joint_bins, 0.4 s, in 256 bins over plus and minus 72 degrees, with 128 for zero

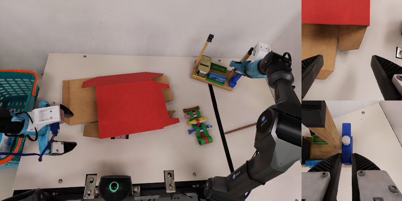R joints -26 107 -87 4 41 -6, 459 -488 120, 51 -20 -84, -36 -93 1, 18. L joints 15 75 -39 -42 66 117, 221 200 89, 16 -59 -79, -98 -19 -5, 92. Camera 2 -1 711, 47 -12 -88, -5 -99 10

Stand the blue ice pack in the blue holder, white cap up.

129 128 128 126 128 130 78 128 128 128 128 128 128 255
